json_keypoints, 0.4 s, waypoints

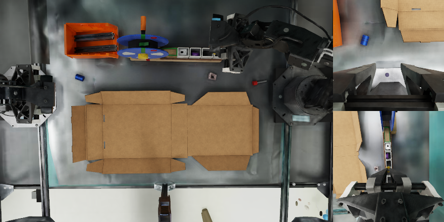R 136 -160 131, 5 39 -92, 100 -7 3, 5. L 1 340 143, 0 -22 -97, -100 2 0, 37. Camera -22 5 864, -3 -1 -100, 0 -100 1
{"right": {"points": [129.5, -205.8, 241.5, 123.1, -158.7, 130.6, 148.2, -160.5, 131.2]}, "left": {"points": [0.8, 367.1, 259.7, -27.7, 340.7, 142.7, 28.8, 339.8, 142.8]}}

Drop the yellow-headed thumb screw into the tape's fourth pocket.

{"right": {"points": [137.3, -225.0, 223.9, 128.3, -180.8, 112.3, 148.3, -181.2, 112.3]}, "left": {"points": [0.8, 367.3, 258.8, -26.8, 340.9, 141.8, 27.9, 340.0, 141.9]}}
